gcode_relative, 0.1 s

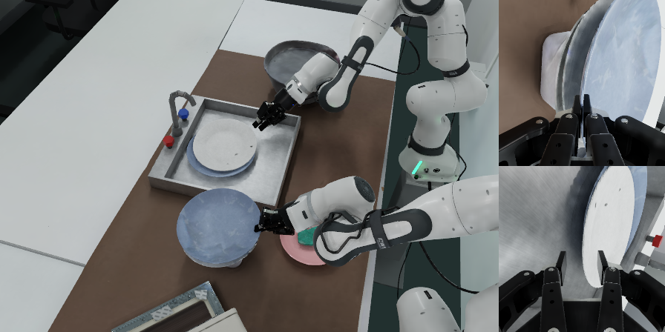R 592 -266 70, 57 51 -64, 41 50 76, 39. L 461 187 142, 71 9 -70, 68 14 72, 5. Camera 301 799 1192, 19 -60 -77, -96 -29 0

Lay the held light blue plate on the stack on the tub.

T1 G91 G1 X0.0 Y0.0 Z0.0 A0.0 B0.0 C0.0 S39.6
T2 G91 G1 X-0.3 Y0.3 Z-0.1 A0.0 B0.0 C0.0 S0.0
